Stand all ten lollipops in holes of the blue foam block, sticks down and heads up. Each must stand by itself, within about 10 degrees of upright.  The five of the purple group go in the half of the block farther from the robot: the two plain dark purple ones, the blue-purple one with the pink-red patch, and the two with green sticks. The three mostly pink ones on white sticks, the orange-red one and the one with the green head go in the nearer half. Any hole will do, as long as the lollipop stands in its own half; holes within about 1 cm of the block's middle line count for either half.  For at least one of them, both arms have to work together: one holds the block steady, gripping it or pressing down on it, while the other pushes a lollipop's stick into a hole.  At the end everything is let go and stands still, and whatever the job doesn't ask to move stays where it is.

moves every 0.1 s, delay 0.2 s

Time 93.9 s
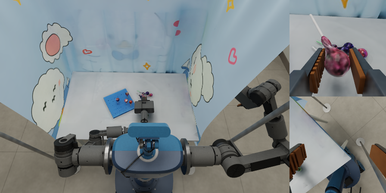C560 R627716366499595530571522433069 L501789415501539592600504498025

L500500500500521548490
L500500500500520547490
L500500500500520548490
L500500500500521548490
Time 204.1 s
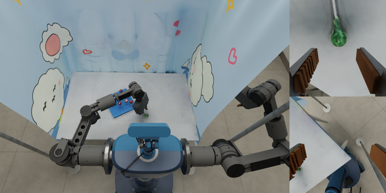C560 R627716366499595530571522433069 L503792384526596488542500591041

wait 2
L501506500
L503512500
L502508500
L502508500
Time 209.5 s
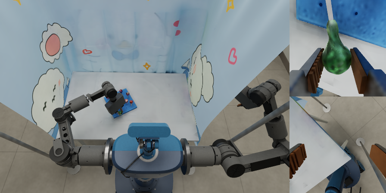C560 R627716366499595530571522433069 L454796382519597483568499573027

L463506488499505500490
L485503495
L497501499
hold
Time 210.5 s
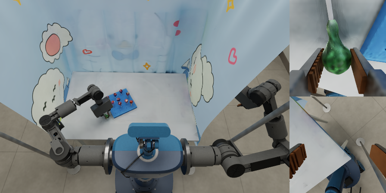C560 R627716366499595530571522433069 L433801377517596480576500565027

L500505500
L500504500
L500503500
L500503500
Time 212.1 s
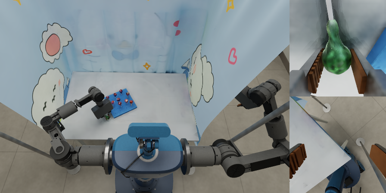C560 R627716366499595530571522433069 L433806377517596480576500565027

L500500500500500500505
hold
hold
hold
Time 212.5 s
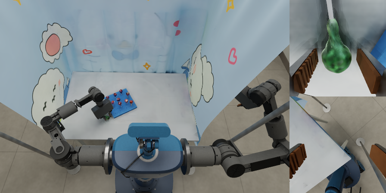C560 R627716366499595530571522433069 L433806378517596480576500565041

L500500501506500505500
L499500501512500510500
L499500501514501512500
L500500501514501512500
L500500500514501511500
L500499500513501511500
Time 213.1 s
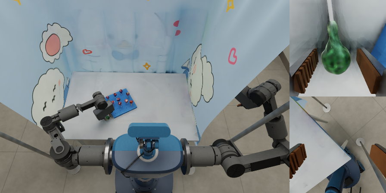C560 R627716366499595530571522433069 L432806378503600497576500565041

L500499501513501512500
L500499501513500512500
L500499500513500511500
L501500500514501511500
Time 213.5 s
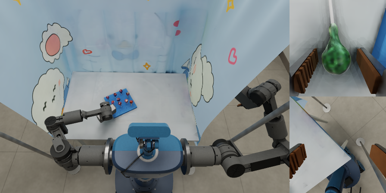C560 R627716366499595530571522433069 L432806378485598517576500565041

L501500500514501512500
L501499500513501512500
L501499500513500511500
L501499500513500511500
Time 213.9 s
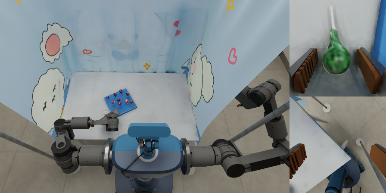C560 R627716366499595530571522433069 L432806379469588536576500564041

L501500499513500511500
L501500498514500511500
L500500498508500506500
hold
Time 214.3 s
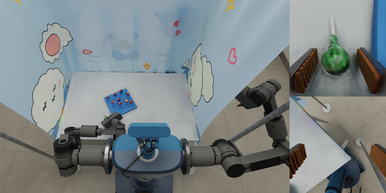C560 R627716366499595530571522433069 L432805379455572553576500565041

hold
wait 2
L500500500503496503500
L499500500505493506500
L501500500506492506500
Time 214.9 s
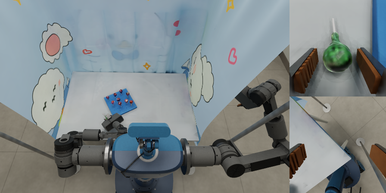C560 R627716366499595530571522433069 L432805379452567556576500566041

L501500500507492506500
L501501500504495504500
hold
L499501501
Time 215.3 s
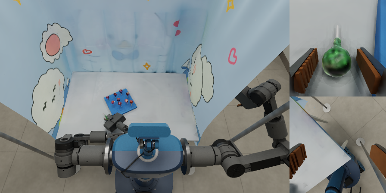C560 R627716366499595530571522433069 L431805379440558555568500573041

L498502501
L499501500500500500468
L500500500500500500468
L500500500500500500484
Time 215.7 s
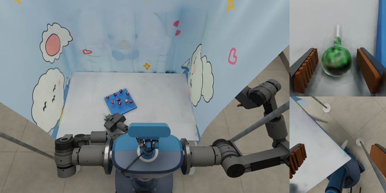C560 R627716366499595530571522433069 L431806379439557555567500574034

L500500500500500500484
L500500500500500500484
L501494502
L502488503
L502472507
L503460510
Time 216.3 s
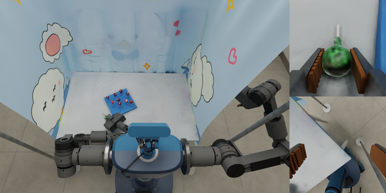C560 R627716366499595530571522433069 L431804379439557555567501574026

L504456511
L504455511
L502474506
L500493502
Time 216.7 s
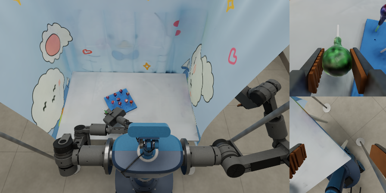C560 R627716366499595530571522433069 L432788383439557555567501574026

hold
hold
L505502501496499494490
L509503503493497489490
L505501503496498493490
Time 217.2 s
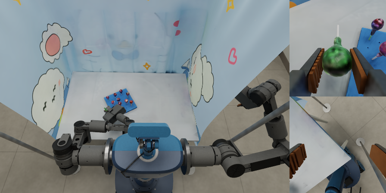C560 R627716366499595530571522433069 L433784384440559554567500574026

L504502501496498494490
L507502502495497491490
L506500503495497492490
L505501502494497491490
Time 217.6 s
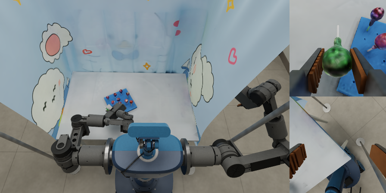C560 R627716366499595530571522433069 L436785385446570547564497577026

L506502502494497490490
L504500502496498493490
L503500501495497491490
L503501501493496488490
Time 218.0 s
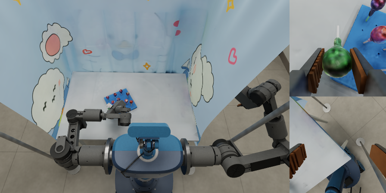C560 R627716366499595530571522433069 L439786386455580538560496580026

L502500501493495487490
L503501500493495487490
L502500501493496487490
L502500501492496487490
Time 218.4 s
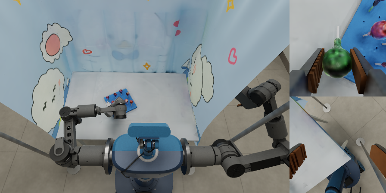C560 R627716366499595530571522433069 L440786386468591527554494584026

L503500501492496487490
L503500501493495487490
L503500501493495487490
L503500501492496487490
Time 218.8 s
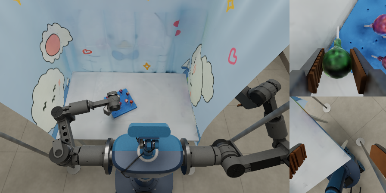C560 R627716366499595530571522433069 L442787386485598515547494588026

L502500501493496488490
L502500501494495489490
L502500501495497492490
L501501500496498494490
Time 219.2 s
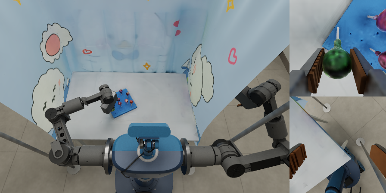C560 R627716366499595530571522433069 L443787387503600504541496591026

L501501499496498494490
L502501499496497493490
L502502499497497494490
L502501500495497492490
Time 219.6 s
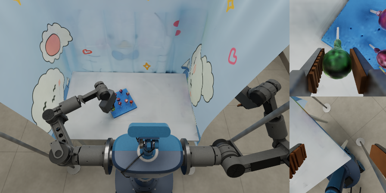C560 R627716366499595530571522433069 L444787387513599498537497593026

L502500501494497489490
L501500501496497492490
L502500500495497492490
L503500500494497490490
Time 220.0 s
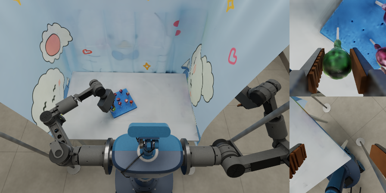C560 R627716366499595530571522433069 L445787387526596492533499594026

L501500501495497492490
L500500501498499497490
hold
hold
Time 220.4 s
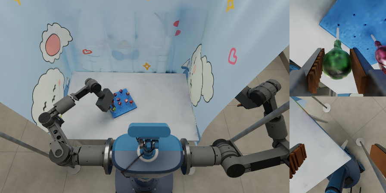C560 R627716366499595530571522433069 L446787387537592486530502596026

hold
R502500500500501501500
R509500499499505505500
R518501497499510511500
R528502495498514517500
R537505492497518522500
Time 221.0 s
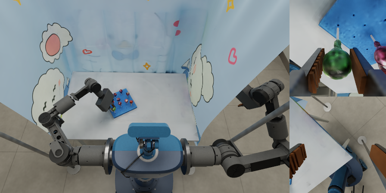C560 R629716366495595530566526429069 L446787387537592486529502596026

R543510488497521526500
R548517482496524530500
R551524476495526534500
R551532470495528537500
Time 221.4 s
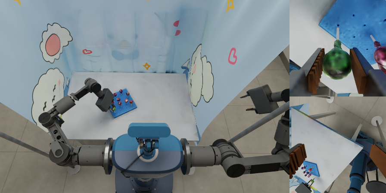C560 R645719362471591531532540414069 L446787387537592486529502596026

R549541462494529539500
R542549456494528541500
R534557451494529544500
R524562447495528544500
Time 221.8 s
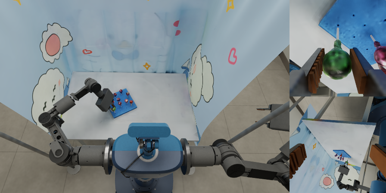C560 R666734348441568543472533410069 L446787387537592486529502596026

R512564444495527544500
R500565443496526544500
R488563446497525543500
R479558449498523541500
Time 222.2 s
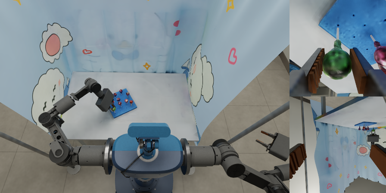C560 R675760325431528567429492430069 L446787387537592486529502596026

R472552454499522538500
R467545460500520535500
R465538465501517531500
R467530472501514526500
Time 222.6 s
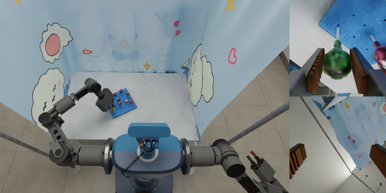C560 R666783305452494587428446456069 L446787387537592486529502596026

R472522479500512521500
R479515486500509515500
R488508493501505508500
R495503497501502503500
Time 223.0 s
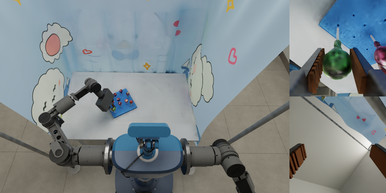C560 R653795294475479594445423468069 L446787387537592486529502596026

hold
hold
hold
hold
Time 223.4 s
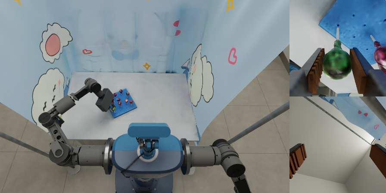C560 R651797292479478595448420470069 L446787387537592486529502596026

hold
R497503500499500503500
R488510500498500509500
R475518501498500517500
R461523504498499525500
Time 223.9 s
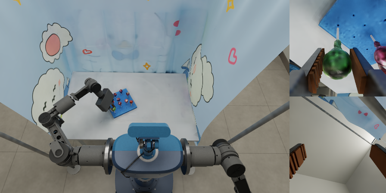C560 R650797292479478595451418470069 L446787387537592486529502596026

R448523507498497533500
R437518511500495538500
R430508516502492541500
R422497520505491545500
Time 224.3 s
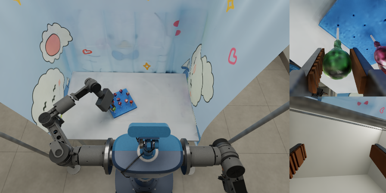C560 R631807294487473596489405472069 L446787387537592486529502596026

R423482522509489546500
R427469522511488544500
R436459520513487542500
R448453516515487538500
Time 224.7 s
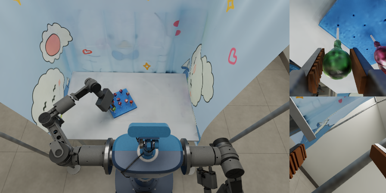C560 R599803303495458591554422467069 L446787387537592486529502596026

R459452511515489533500
R471457507514490527500
R482467504511493520500
R491480502507496511500
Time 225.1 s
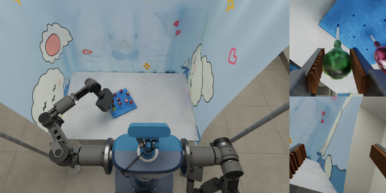C560 R578784309507440580590469469069 L446787387537592486529502596026

R497492501503498504500
hold
hold
hold
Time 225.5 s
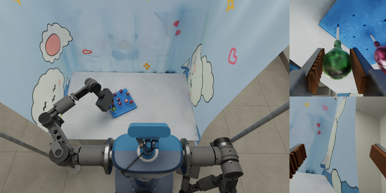C560 R575777310511435575595485472069 L446787387537592486529502596026

hold
R498501506499501501500
R492505524496502502500
R485509548492502504500
R480511568489501507500
R476512579486500511500
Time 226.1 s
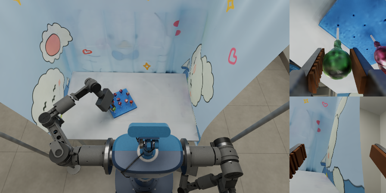C560 R572779317514439578595486471069 L446787387537592486529502596026

R471512586484497515500
R464510587483494518500
R458505579483490520500
R451500570484487521500
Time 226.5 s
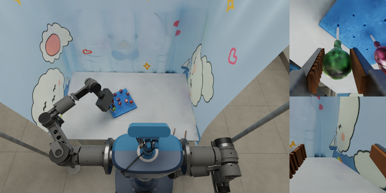C560 R561784352521461590597498476069 L446787387537592486529502596026

R448495556486485520500
R450491541488485518500
R459490526492488514500
R475492513496493508500
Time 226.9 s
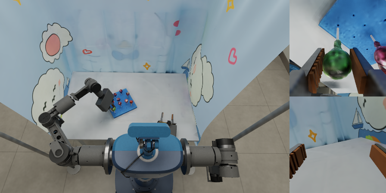C560 R541784380510488599597523493069 L446787387537592486529502596026

R490496504498497503500
R498499501
hold
hold
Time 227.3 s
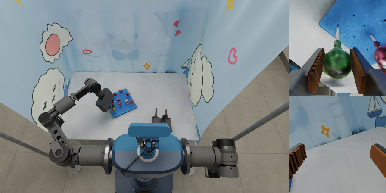C560 R532782385502495600594533500069 L446787387537592486529502596026

hold
R495503502499499498500
R480511509495496494500
R461520517491492490500
R444525520488487487500
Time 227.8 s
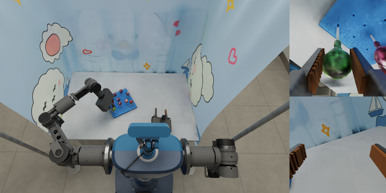C560 R530783386500497600595531501069 L446787387537592486529502596026

R433527519487483485500
R423524515487480485500
R419518508488478487500
R419510500490477490500
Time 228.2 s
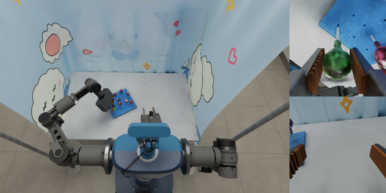C560 R505795394480517597598511518069 L446787387537592486529502596026

R426503493492478492500
R438498489494480495500
R454495490497485497500
R473495494499491498500
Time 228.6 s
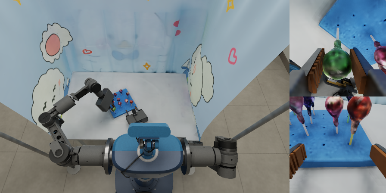C560 R473799394455535582588500548069 L446787387537592486529502596026

R489497497500497500500
R498499499
hold
hold
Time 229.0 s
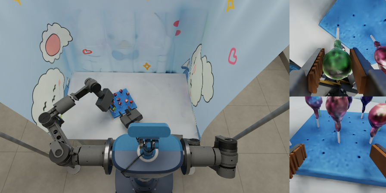C560 R462798392446537576582499558069 L446787387537592486529502596026

hold
R500502500500500500460
R499502500500500500460
R500502500499500500464
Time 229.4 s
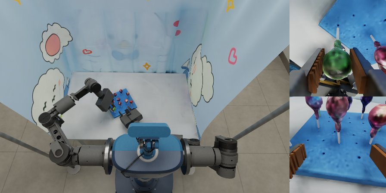C560 R462798392447537576582499558056 L446787387537592486529502596026

R500502500499500500475
R500503500500500500493
R500503500
R500502500
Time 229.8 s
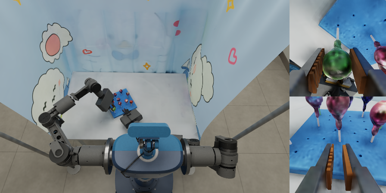C560 R462799392447538576582500558009 L446787387537592486529502596026

R500502500
R500503500
R500503500
R500502500
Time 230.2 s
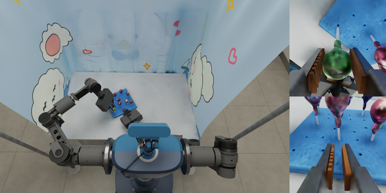C560 R462800392447537576582499558008 L446787387537592486529502596026

R500502500
R500502500
R500502500
R500503500
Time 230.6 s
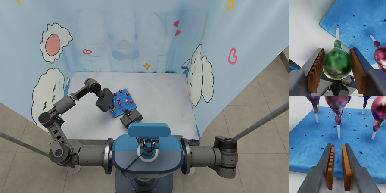C560 R462800392447537576582499558008 L446787387537592486529502596026

R500503500
R500502500
R500502500
R500502500
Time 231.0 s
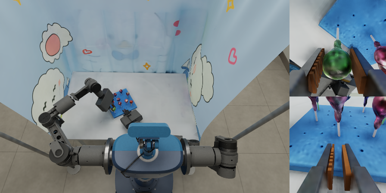C560 R462802392447537576582499558008 L446787387537592486529502596026

R500503500
R500503500
R500503500
R500503500
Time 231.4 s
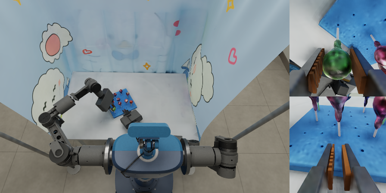C560 R462802392446537576581499558007 L446787387537592486529502596026

R500503500
R500500500
hold
hold
